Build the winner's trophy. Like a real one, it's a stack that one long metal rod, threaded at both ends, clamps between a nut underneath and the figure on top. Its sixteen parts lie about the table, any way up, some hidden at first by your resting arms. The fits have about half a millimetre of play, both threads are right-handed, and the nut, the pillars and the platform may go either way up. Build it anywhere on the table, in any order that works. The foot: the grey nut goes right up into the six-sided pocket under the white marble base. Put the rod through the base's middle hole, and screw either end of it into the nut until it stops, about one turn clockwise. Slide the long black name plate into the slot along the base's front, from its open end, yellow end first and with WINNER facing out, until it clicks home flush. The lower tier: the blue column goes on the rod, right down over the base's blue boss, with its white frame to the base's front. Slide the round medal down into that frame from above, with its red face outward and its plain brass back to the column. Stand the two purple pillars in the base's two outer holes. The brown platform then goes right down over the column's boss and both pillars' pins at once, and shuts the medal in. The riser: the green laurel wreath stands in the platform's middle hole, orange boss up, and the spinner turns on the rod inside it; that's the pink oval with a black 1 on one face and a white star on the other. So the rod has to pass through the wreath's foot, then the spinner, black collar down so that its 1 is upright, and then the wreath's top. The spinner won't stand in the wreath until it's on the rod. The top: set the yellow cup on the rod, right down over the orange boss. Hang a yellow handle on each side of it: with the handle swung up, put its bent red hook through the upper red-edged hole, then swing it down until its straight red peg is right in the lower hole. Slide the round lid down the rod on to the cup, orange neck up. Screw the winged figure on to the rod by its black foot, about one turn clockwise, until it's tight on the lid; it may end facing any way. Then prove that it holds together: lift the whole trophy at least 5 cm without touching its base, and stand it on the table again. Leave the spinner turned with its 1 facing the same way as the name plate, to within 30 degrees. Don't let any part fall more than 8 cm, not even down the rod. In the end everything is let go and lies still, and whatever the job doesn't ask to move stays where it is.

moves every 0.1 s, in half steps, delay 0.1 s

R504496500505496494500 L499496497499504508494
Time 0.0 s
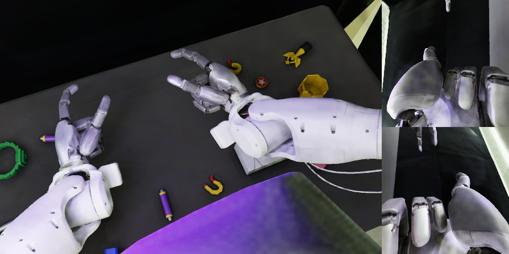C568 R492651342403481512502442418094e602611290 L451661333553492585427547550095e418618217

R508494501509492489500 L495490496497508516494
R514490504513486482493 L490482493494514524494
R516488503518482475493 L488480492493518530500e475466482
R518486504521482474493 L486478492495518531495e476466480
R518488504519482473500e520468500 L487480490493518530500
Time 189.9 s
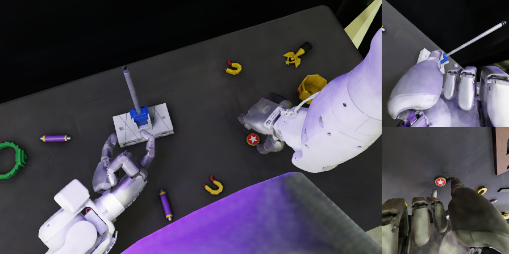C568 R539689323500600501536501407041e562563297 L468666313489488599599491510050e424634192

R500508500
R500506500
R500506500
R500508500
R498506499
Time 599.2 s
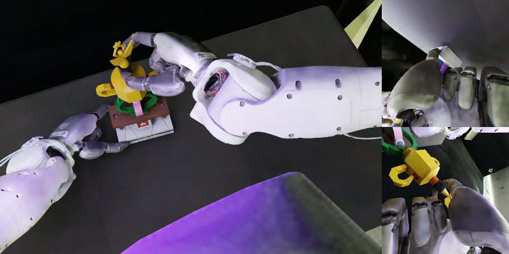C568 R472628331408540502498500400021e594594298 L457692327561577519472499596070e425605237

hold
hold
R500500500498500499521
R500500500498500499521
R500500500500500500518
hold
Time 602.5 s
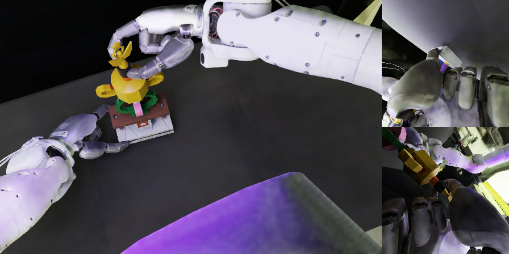C568 R472628332426541446559499419022e588594300 L457692327561577519472499596070e425605237

R502500501500536500490
R502502501500538500490
R502502501500538500490
R503500499500538500490
R501500498500538500490
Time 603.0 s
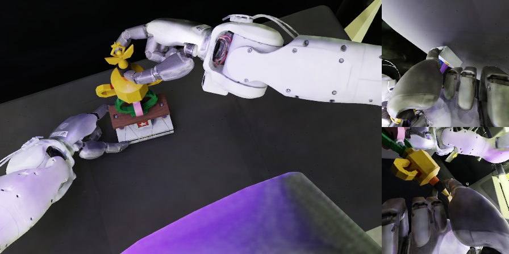C568 R472628332413541472531499405022e595594298 L457692327561577519472499596070e425605237

R500500500499538502490
R500500500499538502490
R501502498500532500490
R499502497500526500490
R499500497500514500490
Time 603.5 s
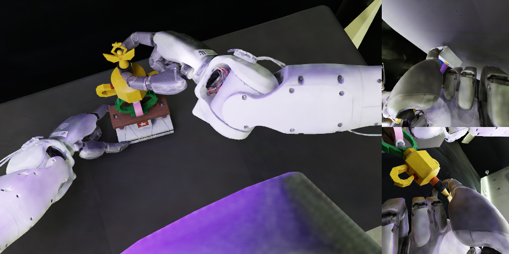C568 R472628332408540501499500400022e595594298 L457692327561577519472499596070e425605237

hold
hold
hold
R500500500500500500521
R500500500500500500521
R500500500500500500518
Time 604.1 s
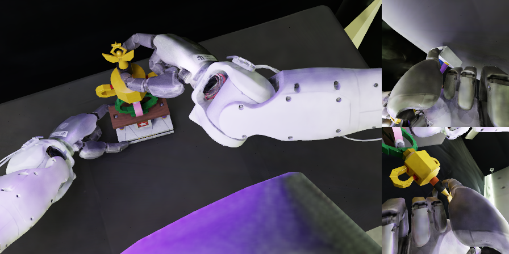C568 R472628331408540502498499400035e594594298 L457692327561577519472499596070e425605237

hold
hold
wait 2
R500500500500490500500
R500500500500478500500
R501502503500468500500
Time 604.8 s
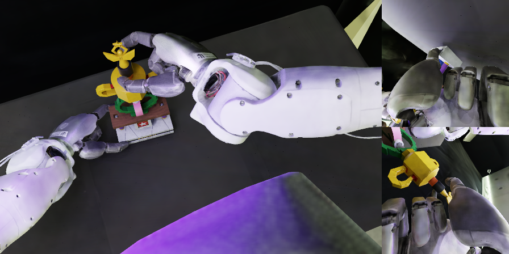C568 R472628331409540494506500400037e595594298 L457692327561577519472499596069e425605237

R501502503500464500500
R502500501500464500500
R502500501498462499500
R499500502498462499500
R499498502500462500500
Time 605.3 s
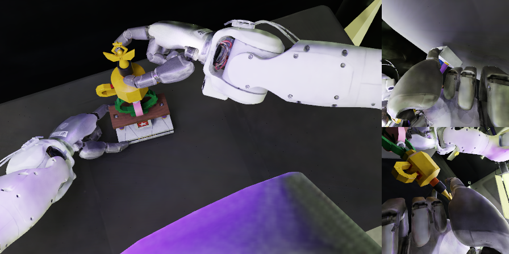C568 R472628332418540460543499410037e593594298 L457692327561577519472499596069e425605237

R500498500500462500500
R500498500500462500500
R498500499500466500500
R498500499500472500500
R498500499500486500462
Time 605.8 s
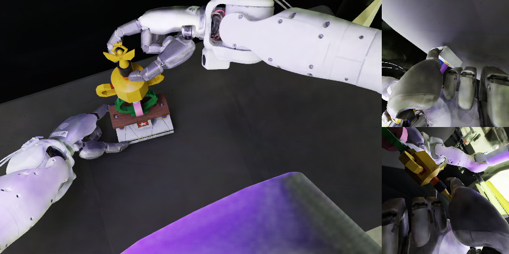C568 R473628332432540439567499426037e585594300 L457692327561577519472499596069e425605237

R498498499500496500462
R501500498500498500481
R501500498500500500481
R500500500500500500481
hold
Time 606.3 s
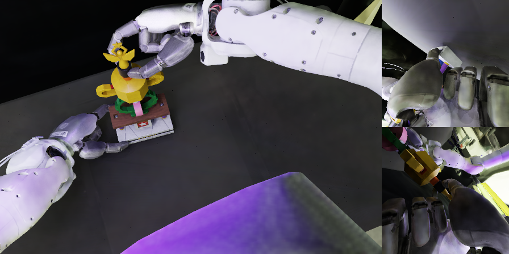C568 R472628332433541438568499427021e584594300 L457692327561577519472499596069e425605237

hold
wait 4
R501500498500512500490
R499500497499522502490
R502500501499532502490
R502500501500538500490
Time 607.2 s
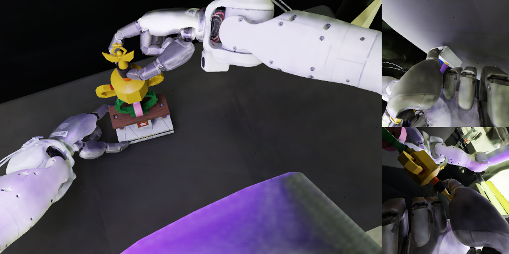C568 R472628332425540448557499418021e588594299 L457692327561577519472499596069e425605237

R501500503500538500490
R501500503500538500490
R502500501500538500490
R502500501500538500490
R500500500500538500490
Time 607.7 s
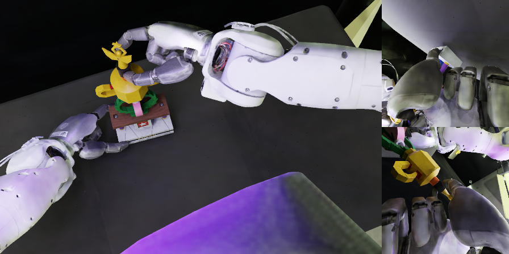C568 R472628332411540478524499403021e595595298 L457692327561577519472499596069e425605237

R501498498500538500490
R501500498500532500490
R498500499499528502490
R498500499500516500490
hold
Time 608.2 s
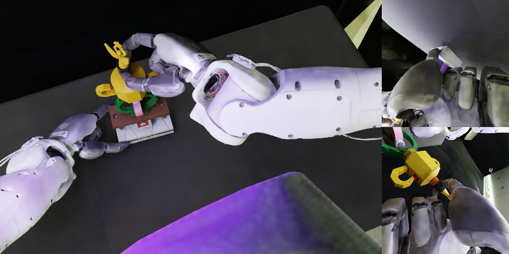C568 R472628331408540502497499400021e594594298 L457692327561577519472499596069e425605237

hold
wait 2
R500500500500500500521
R500500500500500500521
R500500500500500500519
hold
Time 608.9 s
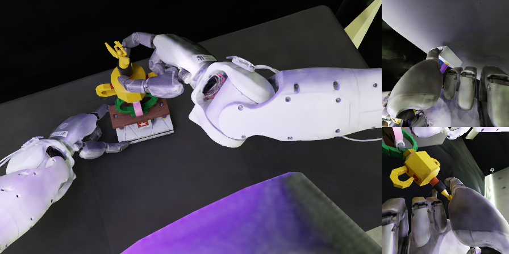C568 R472628331409540502497499400037e594594298 L457692327561577519472499596069e425605237

hold
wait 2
R500500500500488500500
R500500500500476500500
R501500503500468500500
R501500503500464500500
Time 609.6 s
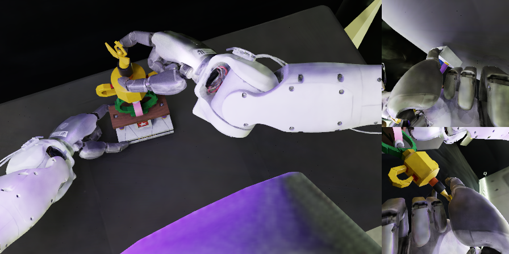C568 R472628331410541484517500401038e595595298 L457692327561577519472499596069e425605237

R501500503499464502500
R502500501499464502500
R500500500500462500500
R500500500500462500500
R500498500500462500500
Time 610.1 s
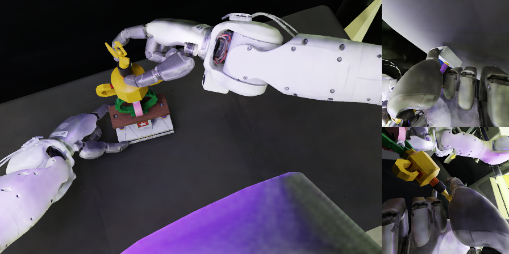C568 R472628332419540457547500412038e592595299 L457692327561577519472499596069e425605237

R499498502500462500500
R498498499500468500500
R498500499500472500500
R498500499500484500461
R499500497500496500461
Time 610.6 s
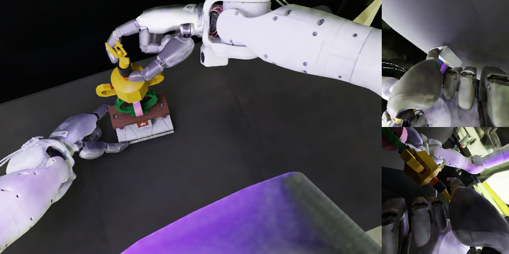C568 R472628332433540437568500427022e584594300 L457692327561577519472499596069e425605237

R500500500500500500481
R500500500500500500481
R500500500500500500481
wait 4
R502500501500510500490
R502500501500520500490
R502500501500526500490
R500500500500530500490
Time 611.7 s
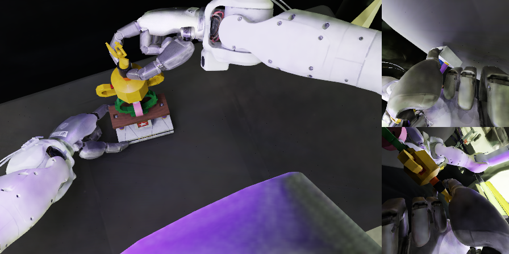C568 R472628332426541446559500419022e587594300 L457692327561577519472499596069e425605237

R500500500500532500490
R502500501500532500490
R500500500500500500490
R500500500500500500490
R498500499500508500490
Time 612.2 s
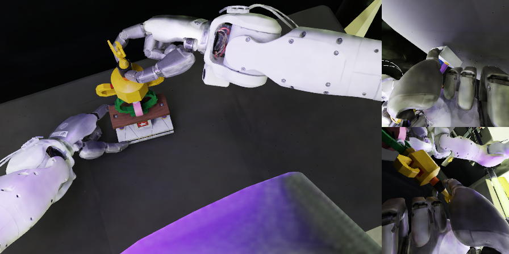C568 R472628332418541459545500411022e593594299 L457692327561577519472499596069e425605237

hold
hold
hold
L500500500500500500518
L500500500500500500518
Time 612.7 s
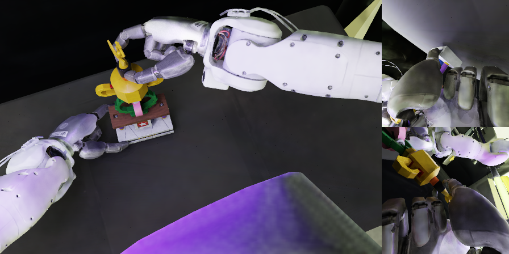C568 R472628332418541460543500410022e593594298 L457692327561577519472499596074e425605237

L500500500500500500517
hold
hold
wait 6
L488482497
L476466494
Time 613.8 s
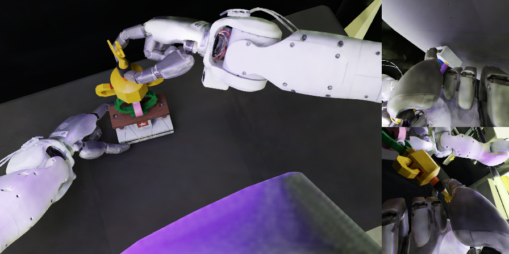C568 R472628332418541460543500410022e593594298 L457691326562577518472499596082e424604236

L470466493
L475472493
L486484496
L496494500
hold
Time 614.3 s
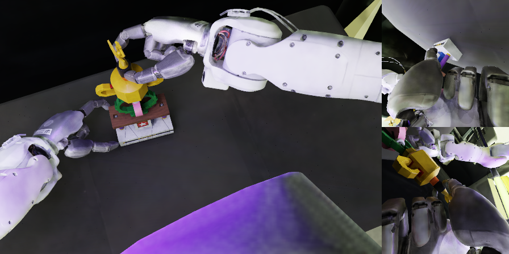C568 R472628332418541460543500410022e593594298 L452685325561577519472499596082e421600234

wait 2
R500488500
R500476500
R502456501
R501444503
R499440502
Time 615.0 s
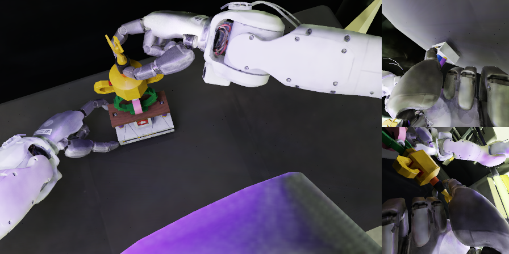C568 R472620332418541460544499410022e594591298 L452685325561577518472499596083e421600234

R500442500
R500454500
R501468503
R499482502
R500490500
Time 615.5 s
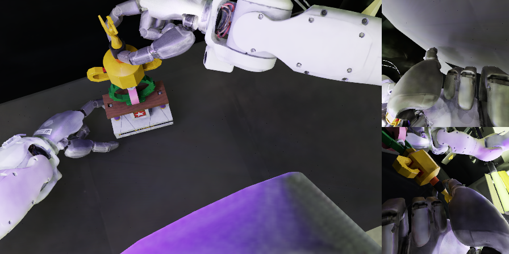C568 R472613332418541460544500410022e596588298 L452685325561577518472499596083e421600234

R500496500
R499494502
R499494502
R500494500
R500496500
hold
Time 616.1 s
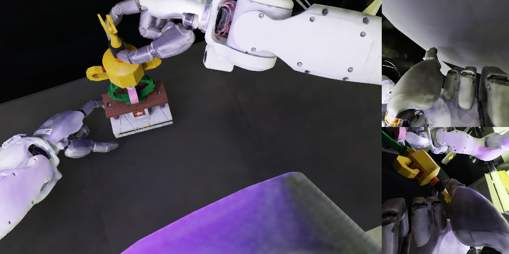C568 R472612331418541460544500410022e596588298 L452685325561577518472499596083e421600234

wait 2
R500510500
R500520500
R500518500
R500516500
R500520500
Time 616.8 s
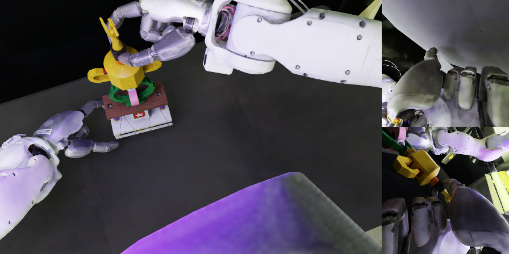C568 R472615332418541460543500410022e595589298 L452685325561577518472499596083e421600234

R500522500
R500520500
R500518500
R498512499
R498510499
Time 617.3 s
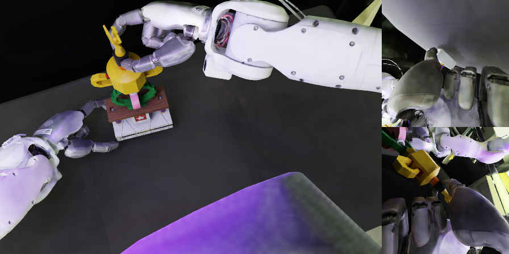C568 R472620332418541460543500410022e595591298 L452685325561577518472499596083e421600234

R501512498
R501514498
R500512500
R500512500
R498510499
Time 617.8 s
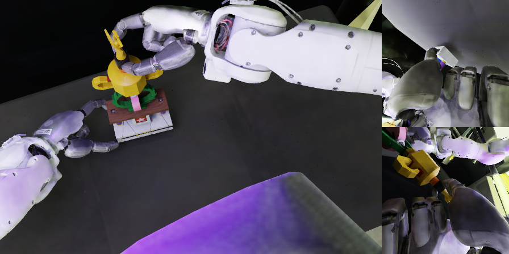C568 R472622332418541460543500410022e594592298 L452685325561577518472499596083e421600234

R498510499
R500510500
R501510498
R501508498
R500508500
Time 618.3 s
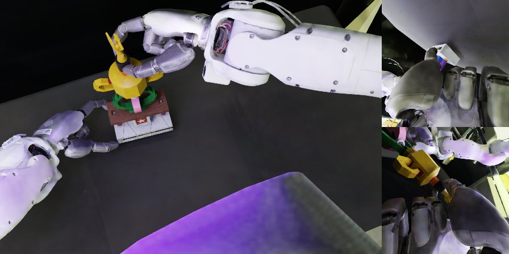C568 R472624332418541460543500410022e594593298 L452685325561577518472499596083e421600234

R498508499
R499508497
R501508498
R500510500
R500510500
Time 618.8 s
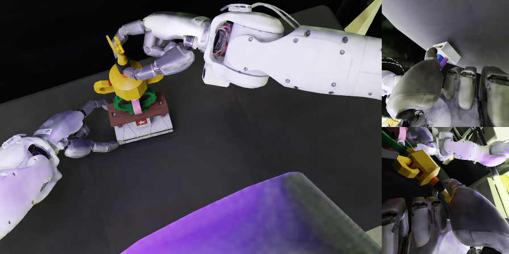C568 R472626332418541460543500410022e594593298 L452685325561577518472499596083e421600234

R501508498
R500504500
hold
hold
hold
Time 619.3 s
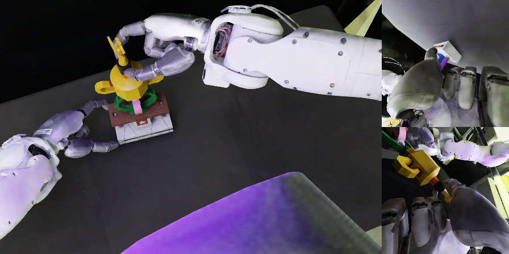C568 R472627332418541460543500410022e593594298 L452685325561577518472499596083e421600234

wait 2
R499504497
R499504497
R500504500
R500504500
R500504500
R500504500
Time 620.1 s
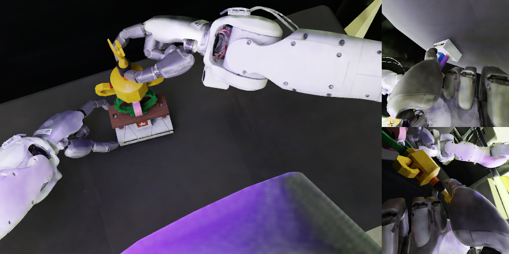C568 R472628332418541460544500410022e593594298 L452685325561577518472499596083e421600234

R499504502
R499504502
hold
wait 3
R500502500500500500520
R500502500500500500520
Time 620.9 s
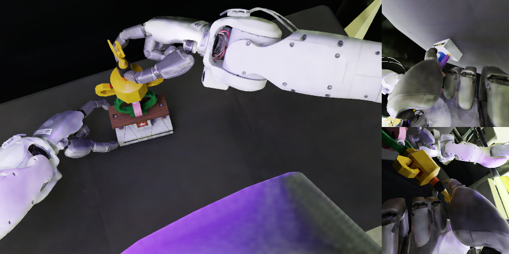C568 R472628332418540460544500410022e593595298 L452685325561577518472499596083e421600234

R500502500500500500517
hold
hold
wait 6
R515480505 L493480490509500500500
R530462511498502499500 L486458483518498499500
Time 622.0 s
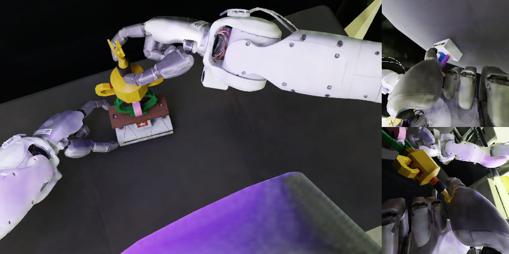C568 R473627332418541460544500410036e594594298 L452683324561576520472497596083e419599232

R530468511496504500500 L484460486515496500500
R521486503494504499500 L489470491511498501500
R517492501494506499500 L492474490511500501500
R517488501493506501500 L490476489511500501500
R519488502493506501500 L491474491511498501500
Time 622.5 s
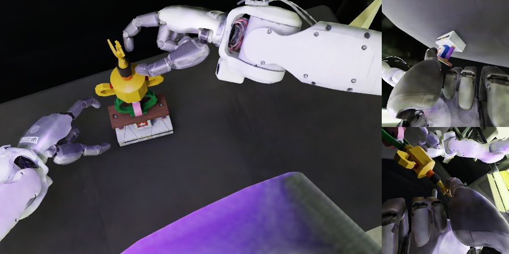C568 R479622333416539462540495408036e600592296 L449675321561573530471485594083e414594226

R519490502493506501500 L491474491511498501500
R517490501493504501500 L491476491511498501500
R516496499489506499500 L492476490514500504500e486500472
R516502494487510500500 L492474488515502505500e486502472
R517504492487510500500 L491476487516502503500
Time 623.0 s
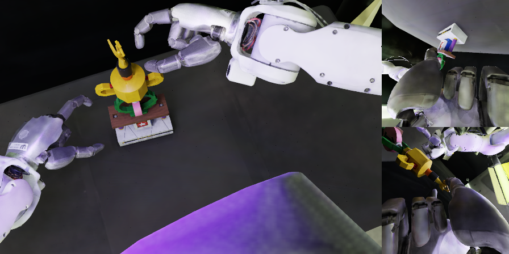C568 R483621333414535463534487407036e605591294 L447668318559571539471473592083e411593220

R516506494487510500500 L493476490516504503500
R512504497490508502500 L494480493512502503500
R517506492486510502508 L499486493515506507500
R520508489479514502508 L501490494519510511500
R522510490480514500500 L502494495518512513500
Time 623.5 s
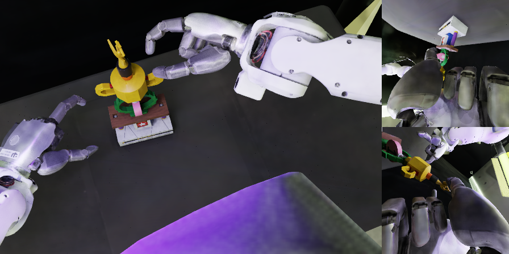C568 R488622330410529467526475407043e610592292 L446663317557568546478458588083e409592217

R522510490482514501500 L502496496513508510500
R525508489479514502500 L503498497508506506500
R523508488479514502500 L503498499507504503500e498514490
R522510490481514502507 Le497516488
R523510488479514502507 L499502497
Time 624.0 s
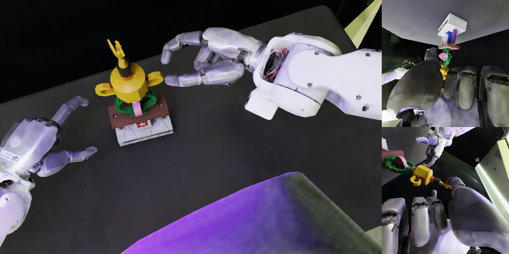C568 R493625327406522474515458410046e616593288 L446662316556567549485450585083e409594216

R522510490480514500500
R522510490479514502505
R523512488477516503505
R518510490481514502500
R512514492480516504500
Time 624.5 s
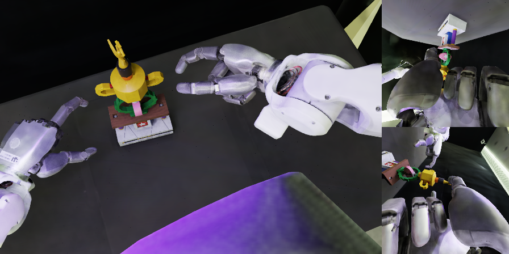C568 R499628324403516484503441420053e620594284 L446662316556567549485450585083e409595215

R509518491473520505500 Le498512490
R503522493472520509507 Le499512488
R498524495473520512507
R494524493473520512508
R493524492473520512505
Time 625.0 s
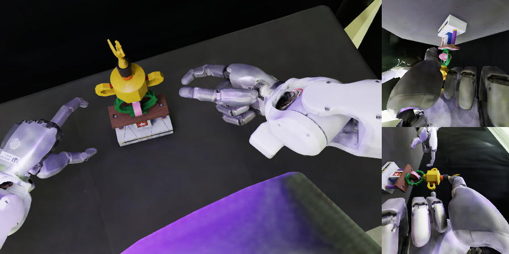C568 R499633322400506499496423436060e620597283 L446662316556567549485450585083e409596214

R493524492473520512506
R494524493471520511505
R494524493471520511506
R493524492473520512505
R493524492473520512506
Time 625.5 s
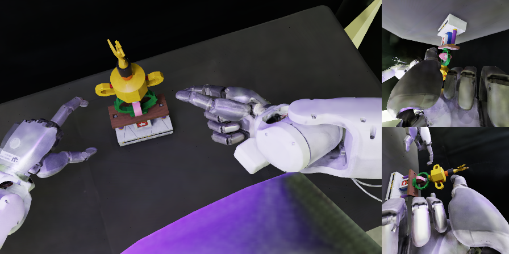C568 R497640321402497517496409459068e618604283 L446662316556567549485450585083e409596214

R494524493473520512500 Le499510493
R494524493473520512500 Le500510491
R493524492473520512500
R492524494473518512500
R491526496471516511500
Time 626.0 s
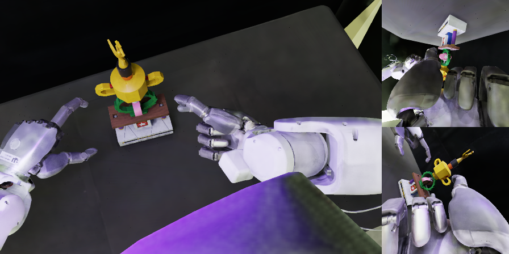C568 R495647319408493538502401487072e614613282 L446662316556567549485450585083e409597213

R493516497482510505500
R490516498487506505500
R487520500482506510500e485504509
R484522501480506511500e484502510
R490510502489502506500
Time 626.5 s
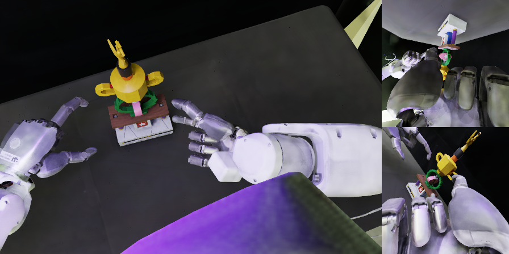C568 R492652319411494544508400502072e611617282 L446662316556567549485450585083e409597213

R488512501489500506500
R484518501485502509500
R482520501482502510500
R484518501485502509500
R484518501485502509500
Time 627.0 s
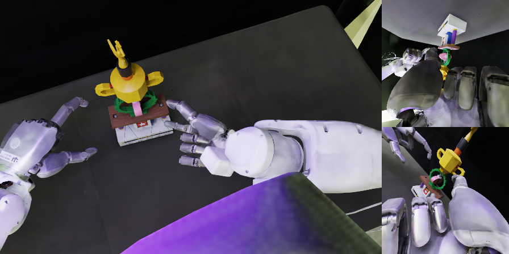C568 R489656319412493547515402513072e608619283 L446662316556567549485450585083e409597213

R482520501482500510500e484504506 Le499510493
R481520502482500510500e483504508 Le499510493
R483514503485502509500
R484516501485502509500
R486516502486500507500
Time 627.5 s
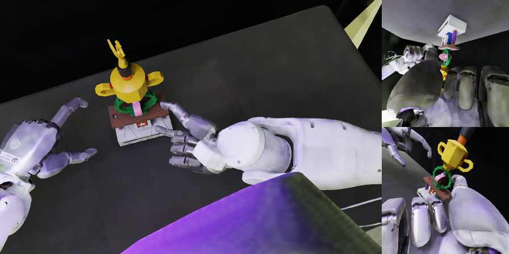C568 R484661320413493549523407529072e604622284 L446662316556567549485450585083e409598212

R487516500486500507500
R487514500488500508500
R488512501489500506500
R493506501494502504500
R493506501494502504500
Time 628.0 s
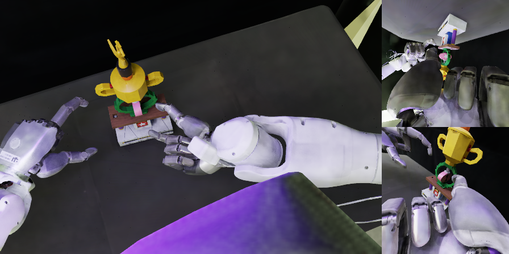C568 R482664320413493550528411536072e601624283 L446662316556567549485450585083e409598212

R493510501491500505500
R491508500491500505500
R491508500494500504500
R493506501494500504500
R494506499494500504500
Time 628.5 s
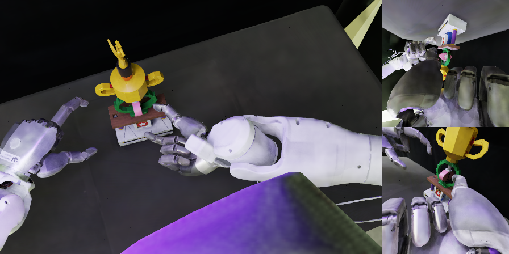C568 R480667321414493550531415542072e599626283 L446662316556567549485450585083e409598212

R494506499495500502500
R496506500495500502500
R496504500495500502500
R496504500495502502500
R496506500494502504500
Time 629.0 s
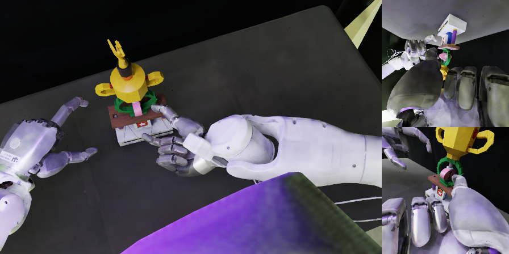C568 R478668321414494551533417546072e598626283 L446662316556567549485450585083e409598212

R497504501
R497502501
R496502500497500503500
R494504499 Le501510494
R496506500495500502500 Le499510493
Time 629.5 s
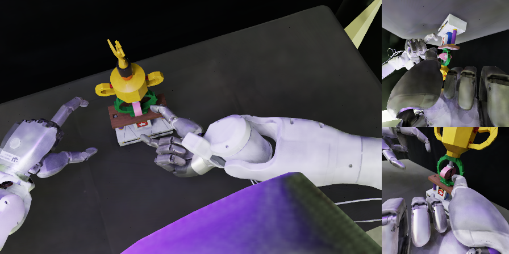C568 R477669321415494552535420548072e597627283 L446662316556567549485450585083e409599212

R496504500495500502500
R496504500495500502500
R497502501
hold
hold
